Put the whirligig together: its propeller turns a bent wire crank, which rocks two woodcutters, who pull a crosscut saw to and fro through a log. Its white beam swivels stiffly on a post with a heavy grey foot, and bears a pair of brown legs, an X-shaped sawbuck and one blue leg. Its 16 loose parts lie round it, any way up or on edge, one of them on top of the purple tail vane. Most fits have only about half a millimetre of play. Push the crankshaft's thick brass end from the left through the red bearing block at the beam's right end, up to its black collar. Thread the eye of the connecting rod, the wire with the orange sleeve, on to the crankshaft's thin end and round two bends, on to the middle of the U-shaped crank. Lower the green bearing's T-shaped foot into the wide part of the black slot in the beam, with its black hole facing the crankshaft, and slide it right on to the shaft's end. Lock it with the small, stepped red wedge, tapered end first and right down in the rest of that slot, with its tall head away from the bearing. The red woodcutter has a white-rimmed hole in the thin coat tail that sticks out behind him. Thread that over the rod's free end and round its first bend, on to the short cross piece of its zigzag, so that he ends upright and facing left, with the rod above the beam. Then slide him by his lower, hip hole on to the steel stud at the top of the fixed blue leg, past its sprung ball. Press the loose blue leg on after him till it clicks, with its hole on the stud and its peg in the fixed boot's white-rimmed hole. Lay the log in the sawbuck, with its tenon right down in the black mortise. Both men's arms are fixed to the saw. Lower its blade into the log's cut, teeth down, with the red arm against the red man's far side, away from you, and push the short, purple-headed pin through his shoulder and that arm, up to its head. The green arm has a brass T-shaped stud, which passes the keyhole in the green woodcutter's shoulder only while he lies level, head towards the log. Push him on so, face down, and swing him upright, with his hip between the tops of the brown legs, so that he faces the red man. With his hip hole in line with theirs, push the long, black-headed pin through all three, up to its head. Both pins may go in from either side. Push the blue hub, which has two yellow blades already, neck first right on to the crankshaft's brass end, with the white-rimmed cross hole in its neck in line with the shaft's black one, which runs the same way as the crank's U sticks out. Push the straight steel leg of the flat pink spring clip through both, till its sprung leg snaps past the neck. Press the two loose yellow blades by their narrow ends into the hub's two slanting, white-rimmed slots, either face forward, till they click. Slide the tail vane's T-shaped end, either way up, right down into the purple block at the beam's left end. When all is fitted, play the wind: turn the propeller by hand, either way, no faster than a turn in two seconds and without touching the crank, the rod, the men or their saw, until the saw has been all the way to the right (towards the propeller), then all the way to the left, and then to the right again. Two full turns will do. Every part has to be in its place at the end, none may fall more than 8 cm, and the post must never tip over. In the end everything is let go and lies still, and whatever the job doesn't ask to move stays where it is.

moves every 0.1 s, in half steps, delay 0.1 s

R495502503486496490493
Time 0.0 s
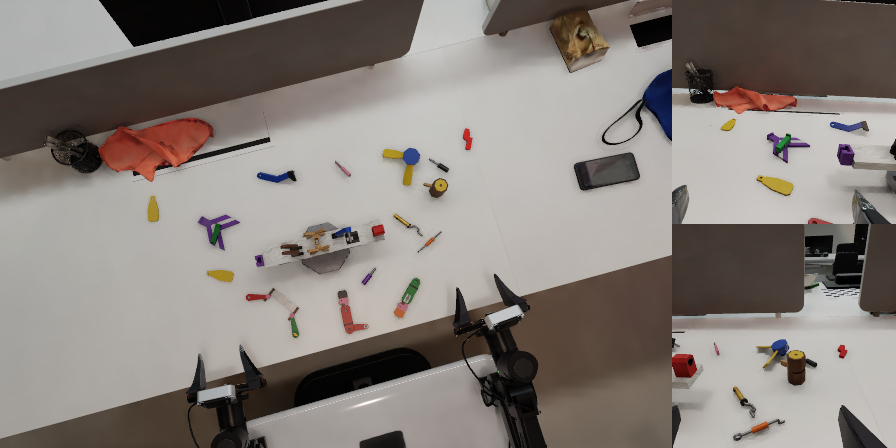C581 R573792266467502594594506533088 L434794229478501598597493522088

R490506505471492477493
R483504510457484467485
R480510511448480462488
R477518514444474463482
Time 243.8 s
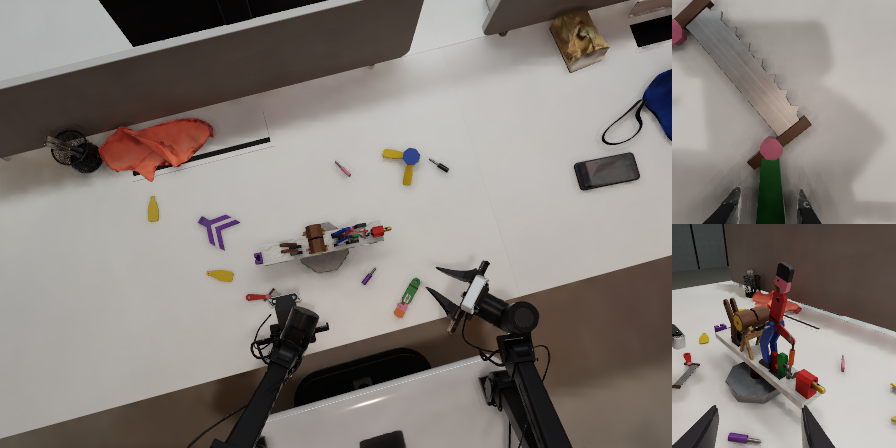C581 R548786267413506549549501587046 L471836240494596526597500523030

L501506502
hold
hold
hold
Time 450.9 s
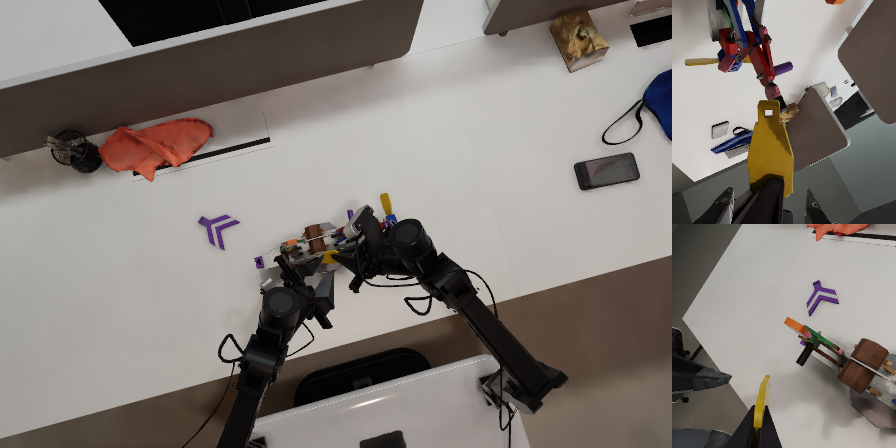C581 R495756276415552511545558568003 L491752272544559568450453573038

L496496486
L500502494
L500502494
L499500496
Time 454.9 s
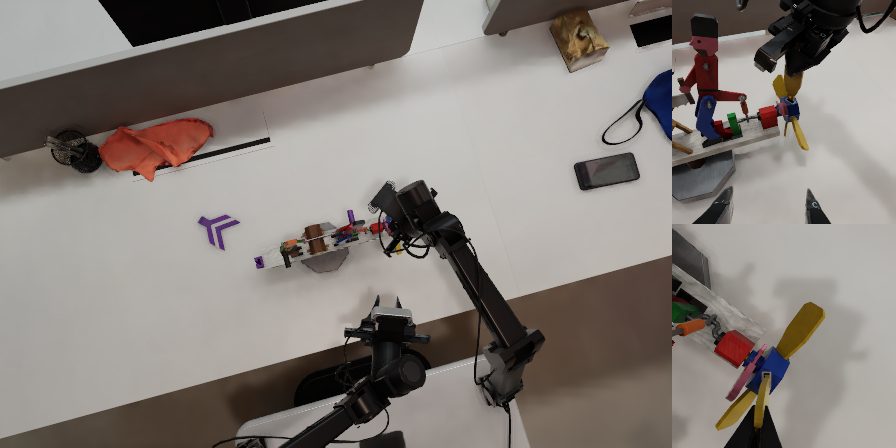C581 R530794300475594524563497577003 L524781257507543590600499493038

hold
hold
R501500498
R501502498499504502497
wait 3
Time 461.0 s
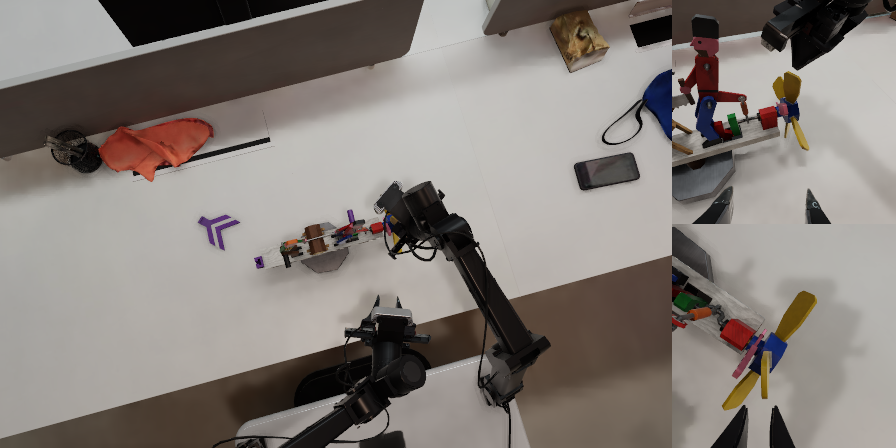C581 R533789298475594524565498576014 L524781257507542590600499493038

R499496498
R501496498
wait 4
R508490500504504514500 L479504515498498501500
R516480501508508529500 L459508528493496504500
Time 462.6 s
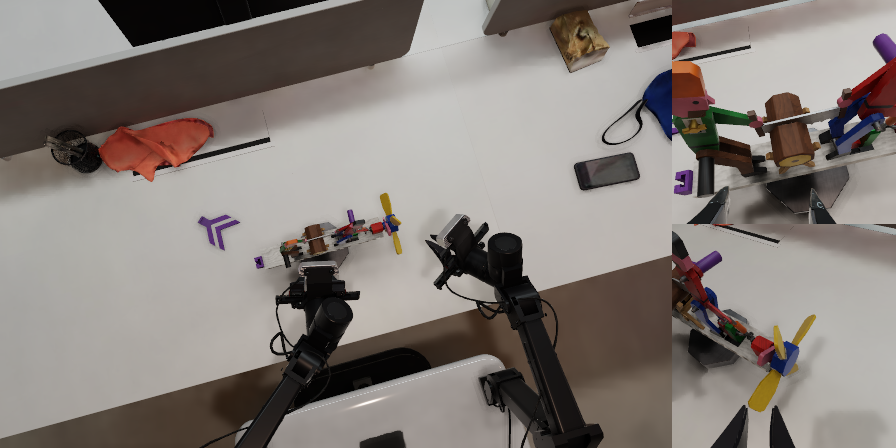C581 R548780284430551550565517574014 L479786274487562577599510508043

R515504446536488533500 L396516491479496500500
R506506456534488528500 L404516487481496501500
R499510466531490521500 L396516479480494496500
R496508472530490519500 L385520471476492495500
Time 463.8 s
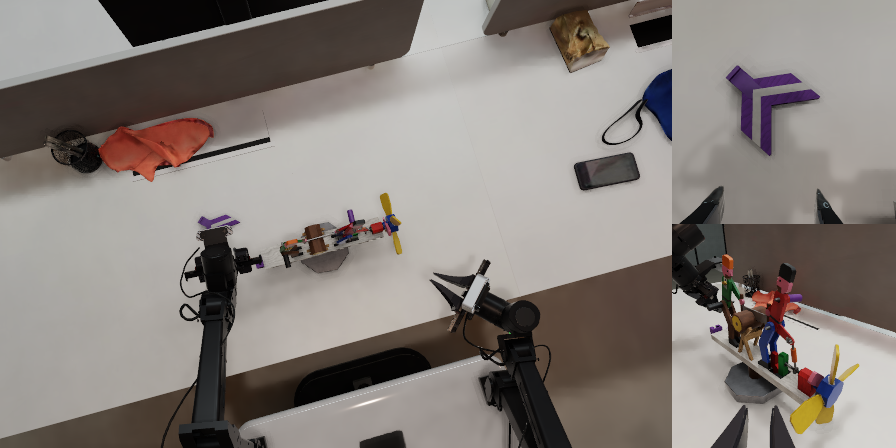C581 R548785268413506549549500587014 L428816286482583552597506524048

R499504502 L471544527500500494500
R499504502 L475540522
L479536515499500496500
L482532513
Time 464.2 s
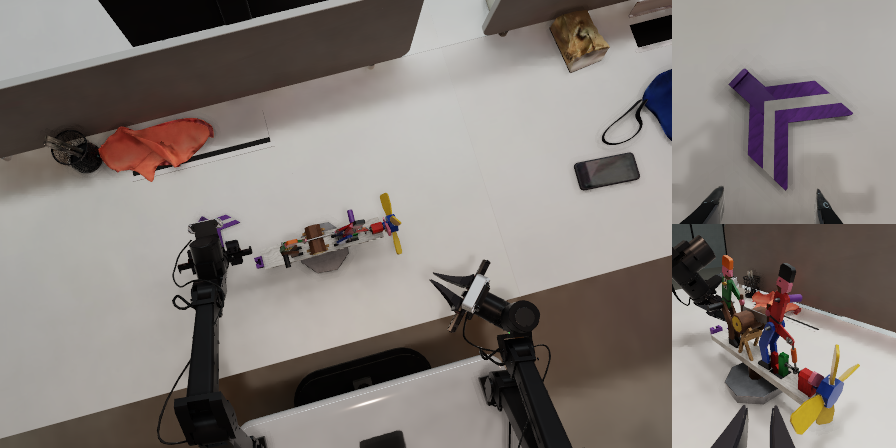C581 R548786268413506549549501587014 L422824290483584551597504525048

L489518509
L497506503
L503498503
L504498501
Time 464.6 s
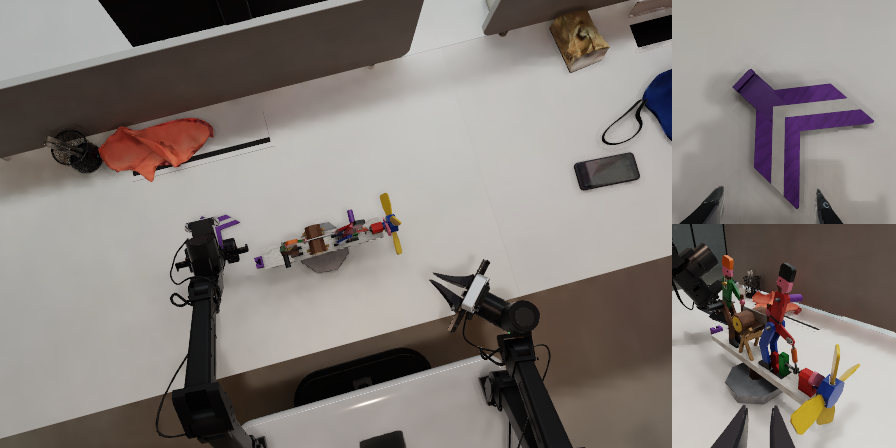C581 R548786268413506549549501587014 L421827291483584551597504526048

hold
L504498501
hold
hold
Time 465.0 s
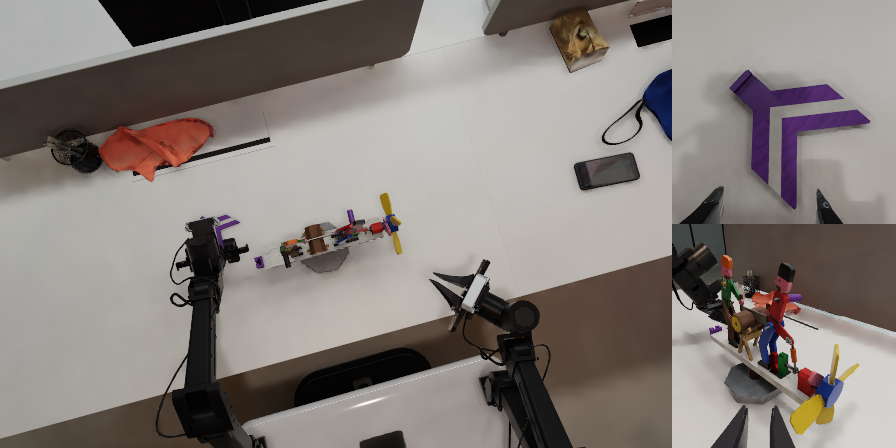C581 R548786268413506549549501587014 L421827291484584551597503525048

hold
hold
L496510507
L494522513
L493528517
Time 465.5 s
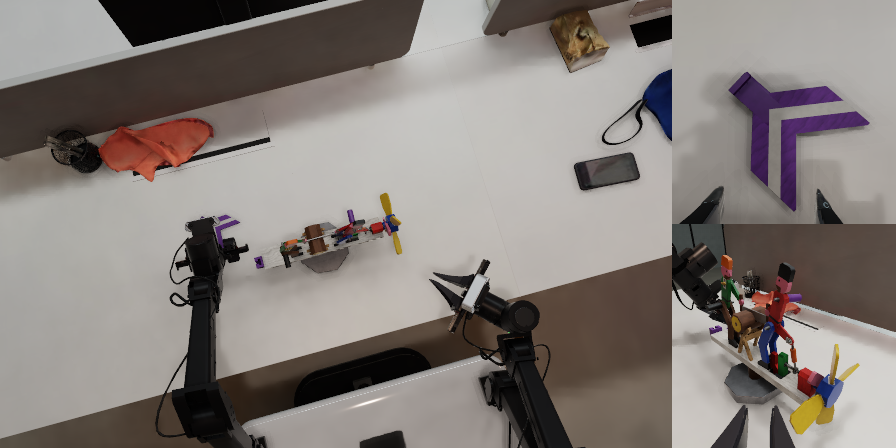C581 R548786268413506549549501587014 L420828292484584552597503525048

L496528513
L496522513
L496520513
L498514508
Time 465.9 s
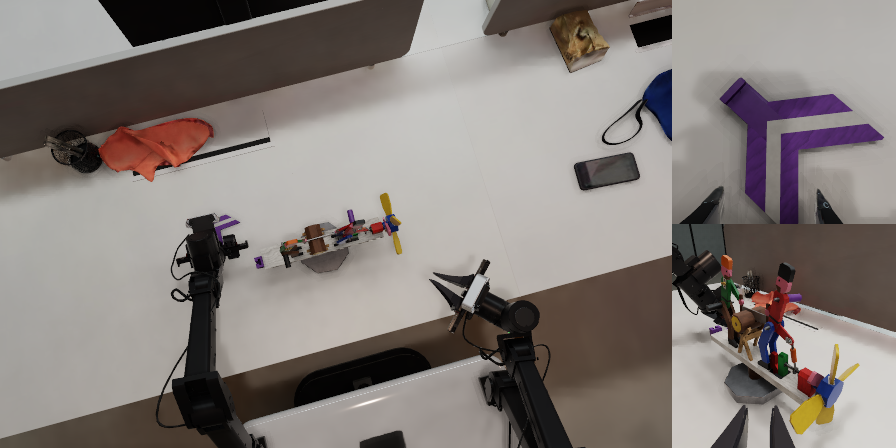C581 R548786268413506549549501587014 L420832294484584552597503525048

L498512508
L498514508
L498516508
L498516506
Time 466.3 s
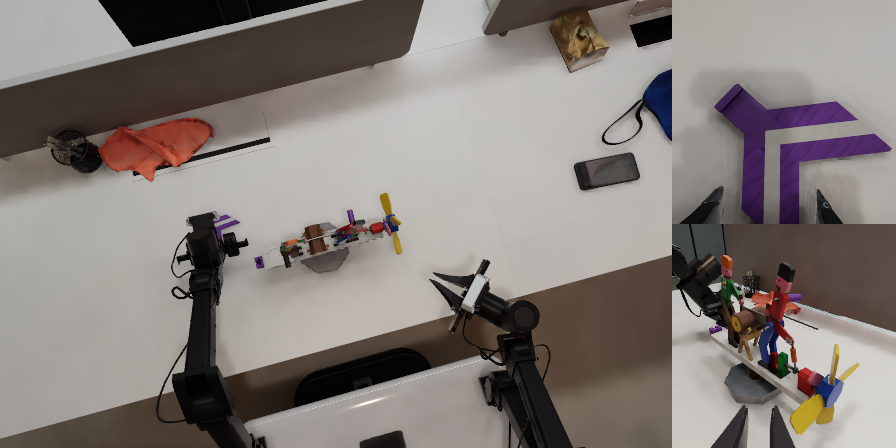C581 R548786268413506549549501587014 L419834295484584551597503525048

L498514508
L498512506
L499510504
L499506502
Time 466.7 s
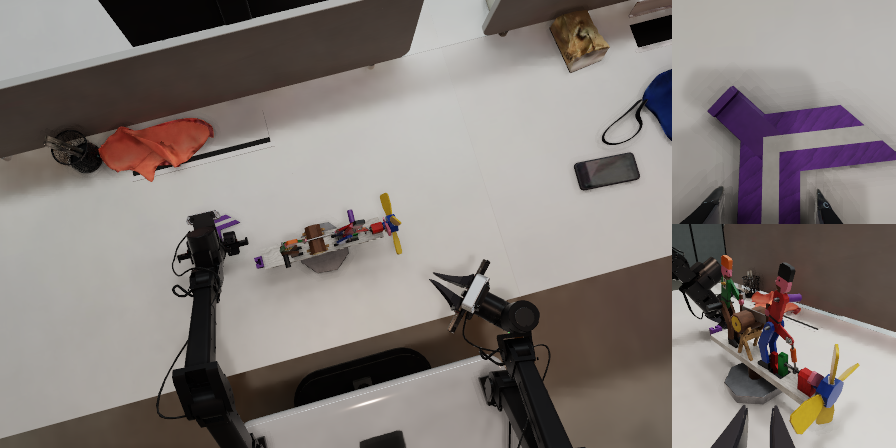C581 R548786268413506549549501587014 L419836296484584552597503525048

L499504502
L500504500
L500504500
L500504500
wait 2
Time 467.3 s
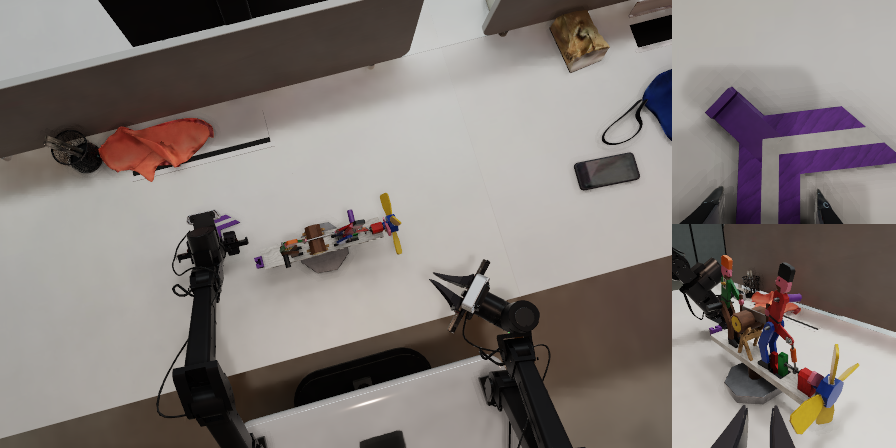C581 R548786268413506549549501587014 L419836297484584551597503525048

hold
hold
L500500500501500498460
L500500500501500498460
L500500500500498500464
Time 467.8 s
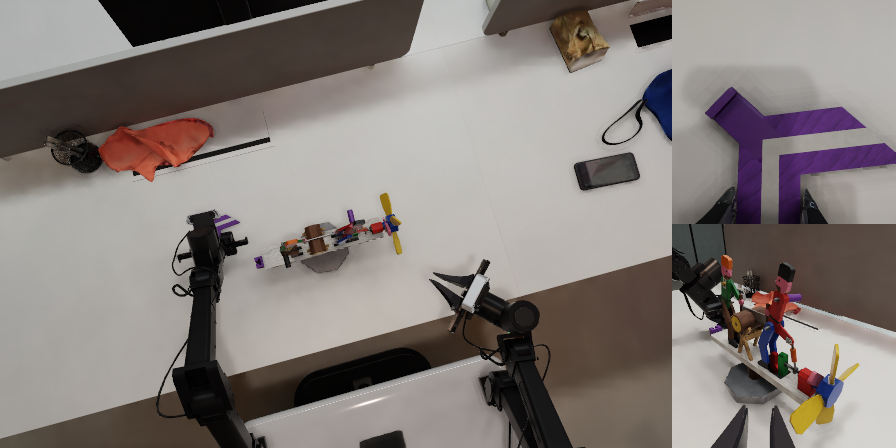C581 R548786268413506549549501587014 L419836297484584552597503525032

L500500500500498500468
L500500500500500500468
L501500498500500500468
L502500499
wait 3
L500482500
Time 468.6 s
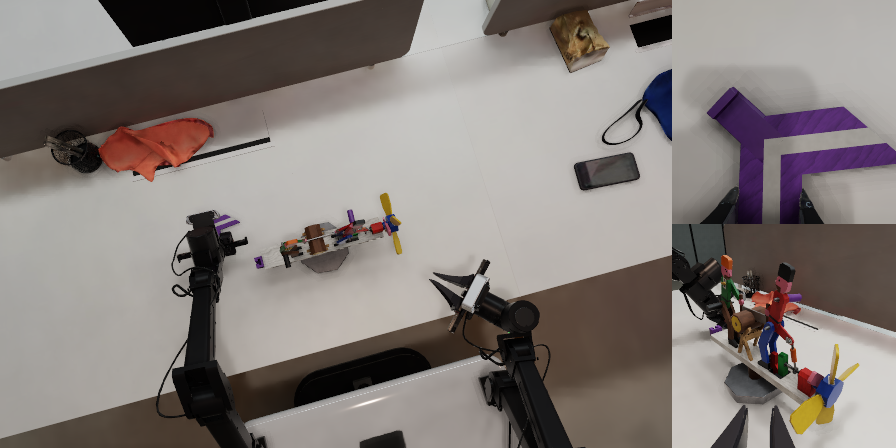C581 R548786268413506549549501587014 L419836297484584552597503525032

L501464498
L501454498
L499450502
L500470500
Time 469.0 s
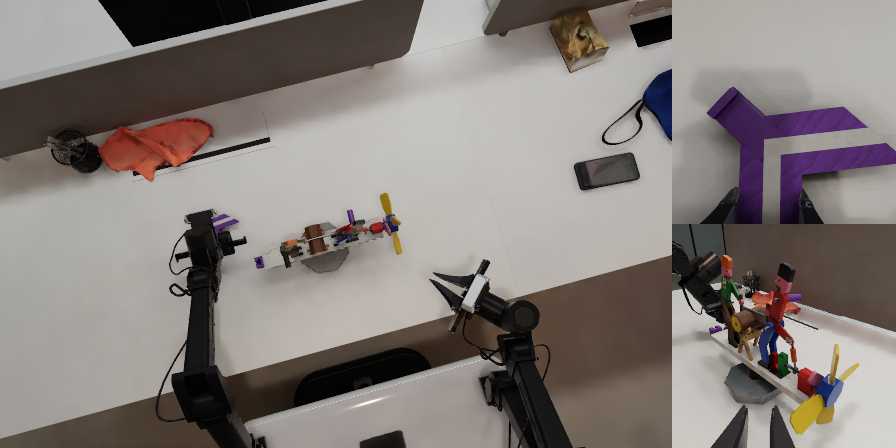C581 R548786268413506549549501587014 L419830297484584552597503525032

L501486498
L499492498
L500492500
L500492500
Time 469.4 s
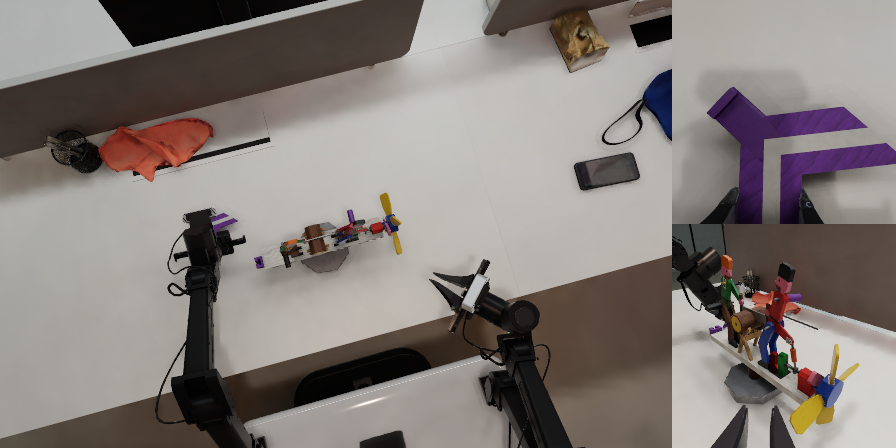C581 R548786268413506549549501587014 L419829296485585551597503525032

L499492502
L499494502
hold
hold
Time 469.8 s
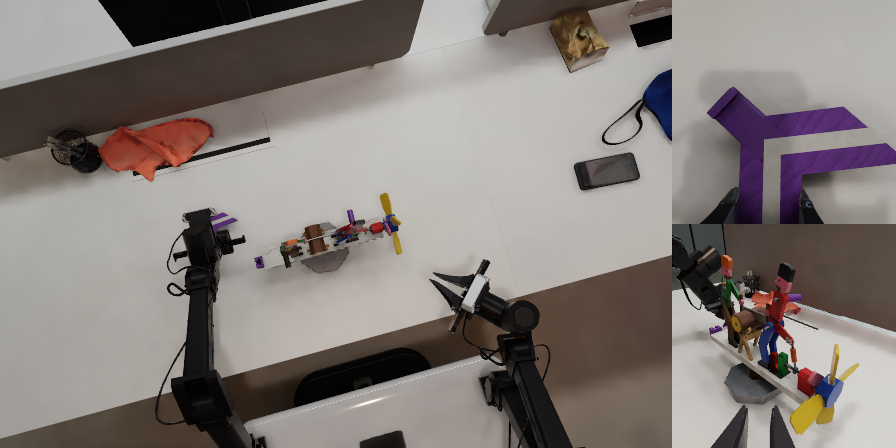C581 R548786268413506549549501587014 L419829297484584551597503525032

hold
R479500509496500499500 L504478487
R460498518490502499500 L507456475
R430498526482504497500 L514438465502512507490
R411502529477506493500 L518438457502526513490
R393512519476508489500 L520460468503548526490
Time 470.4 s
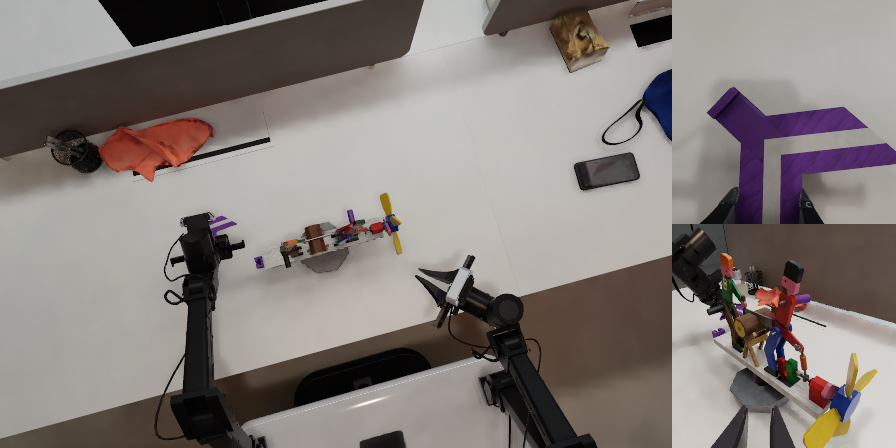C581 R535786271413512547548508587014 L420817291484582554598506520032

R385516509479510486500 L519480485504566537490
R379520501482510482500 L518496495508574544490
R376520498487510482500 L517494499512576547490
R377526492491510481500 L516488502515574550490
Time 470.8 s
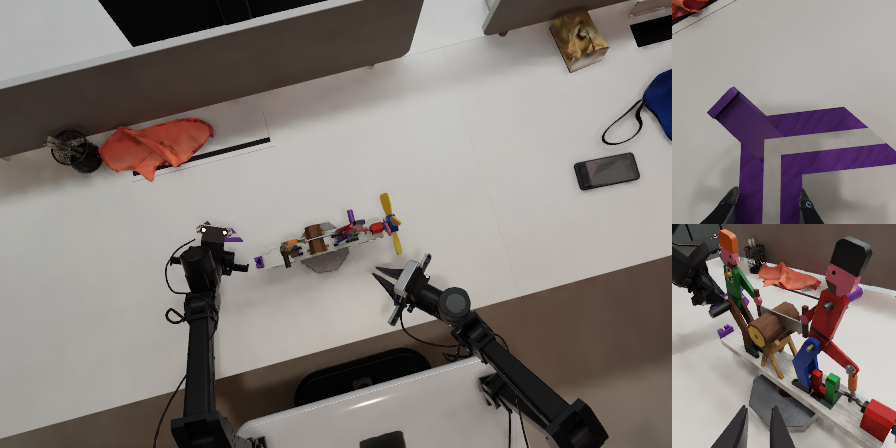C581 R511790271416527548552512584014 L423815287489577563594529480032

R379528486493508479500 L516486502516572552490
R382530475497508480500 L515488498516570554490
R385532465499506481500 L516488496517568557490
R399534459502506484500 L517486492518566559490
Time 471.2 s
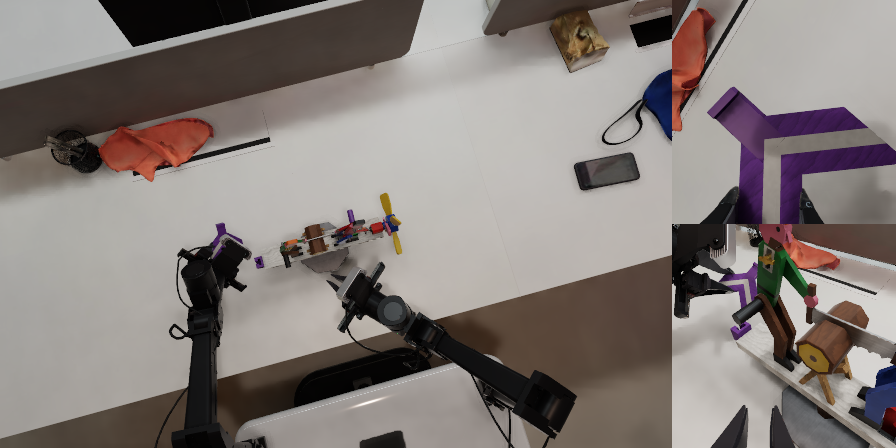C581 R487796265422539549555507583014 L425813285494569573564558450032

R417530457504506487500 L517486490520564562490
R443520467503506490500 L520484489520562562490
R461512476504504495500 L520484489521560564490
R481502493 L520484487523558567490
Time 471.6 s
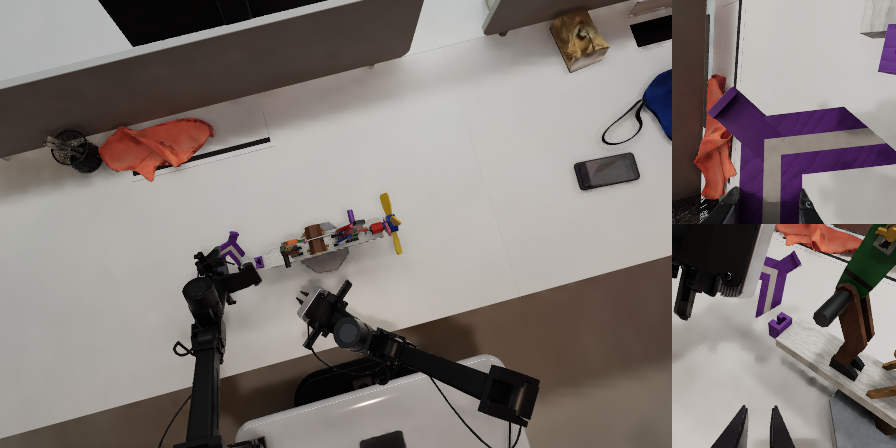C581 R474802257426544551557501582014 L428811282500559581516580442032

R492498498 L520484483523556567490
R499490504 L520482481524554569490
R499492504 L521482479524552569490
R497492503 L521484479524548569490
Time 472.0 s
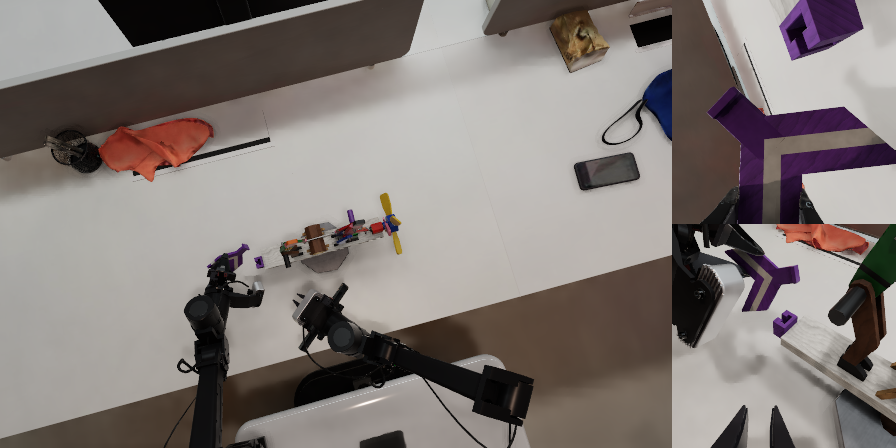C581 R473802257426544551557500582014 L430808278505549587465583456032

R497492503 L521486479524544567490
R499494502 L519492485520532554490
L519498491516524540490
L523508500509514521490
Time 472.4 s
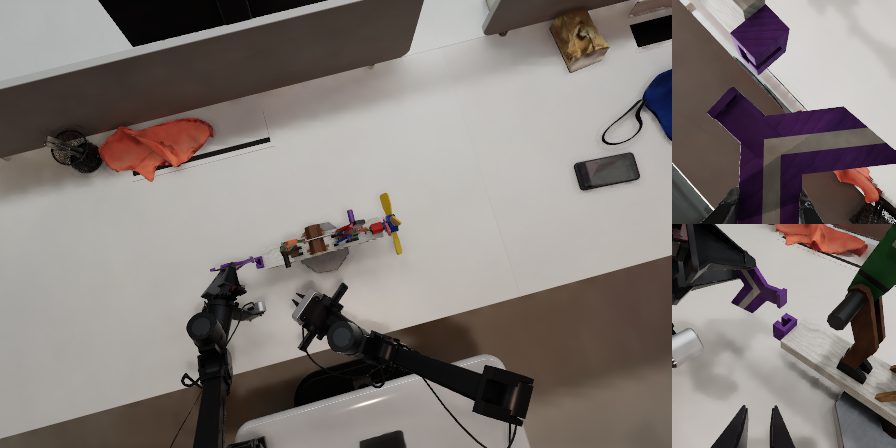C581 R473802257426544551557501582014 L432806275508541591432569475032

L526518505504508507490
L517516505
L506512502
L502504501
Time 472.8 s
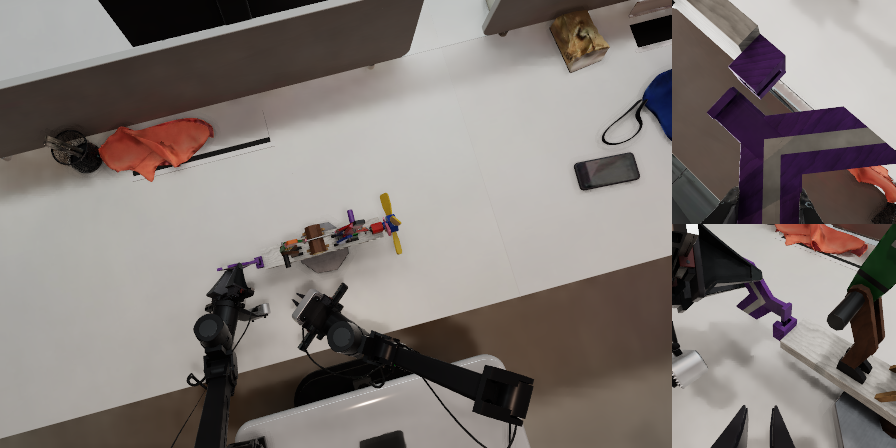C581 R473802257426543551557501582014 L436807276509539592429567479032

L502506501
L502506501
L502506501
L502506499
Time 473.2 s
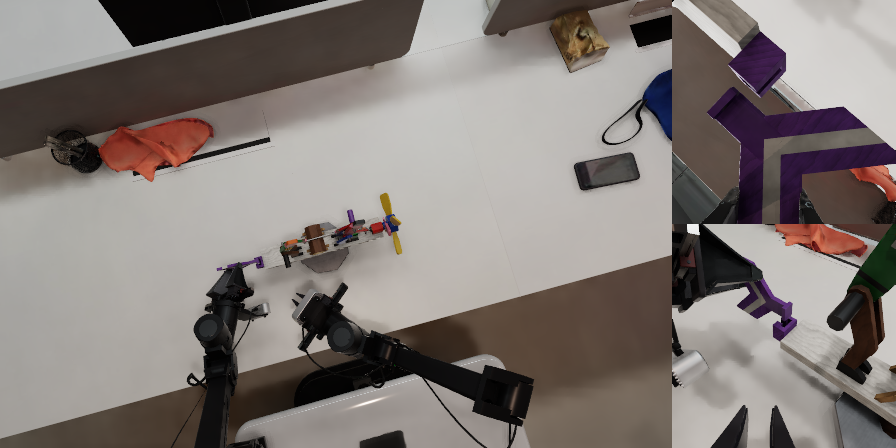C581 R473802257426543551557501582014 L436807276509539592429567479032

L502504499
hold
hold
hold
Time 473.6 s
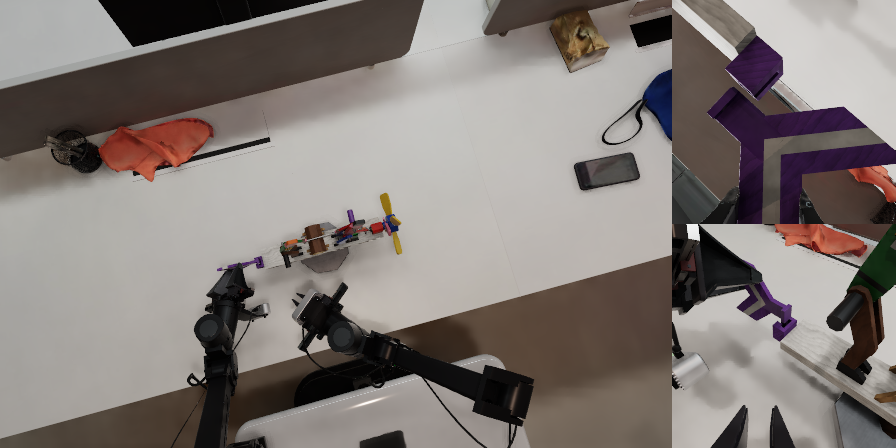C581 R473802257426543552557501582014 L436808276509539592429567479032

hold
L502502499
L502504499502502501490
L502504499
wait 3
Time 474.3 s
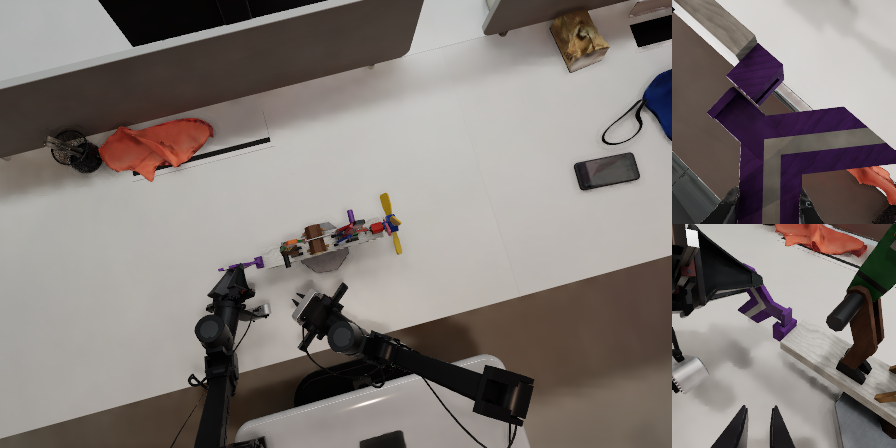C581 R473802257426543552557501582014 L436808276510538592429567480032

hold
L498502499
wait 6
L500502500
L499502502
L498502499
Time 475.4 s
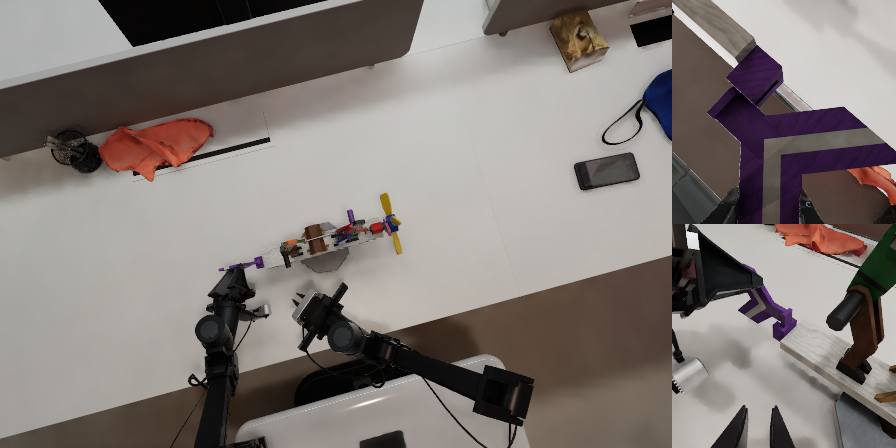C581 R473802257426543552557501582014 L436809276510538592428567480032

L498502499
L498504499
hold
L498504499
L500504500
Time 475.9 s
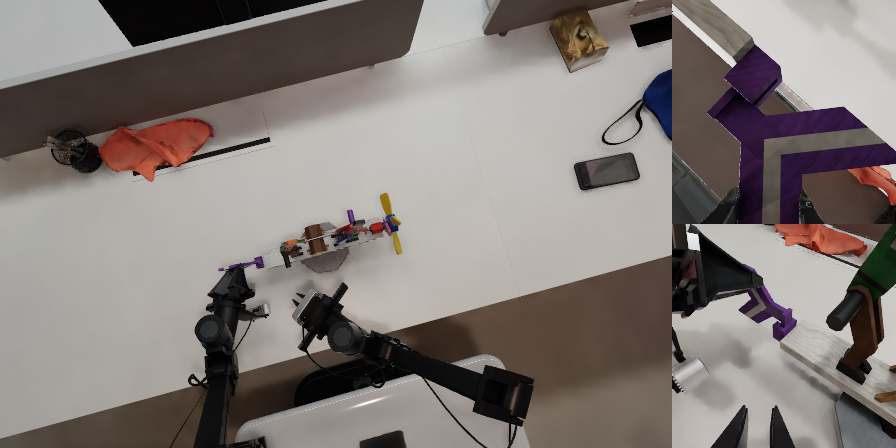C581 R473802257426543552557501582014 L436809276510538592428567480032

L498504499
L500504500
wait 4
L504502501
L502504499
L501504498
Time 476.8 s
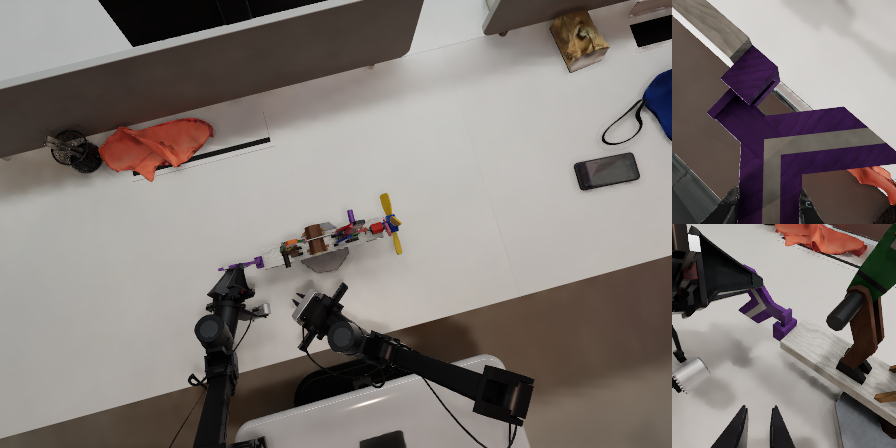C581 R473802257426543552557501582014 L436809276510538592428567481032

L499506498
L499504498
L499504498
L499506498
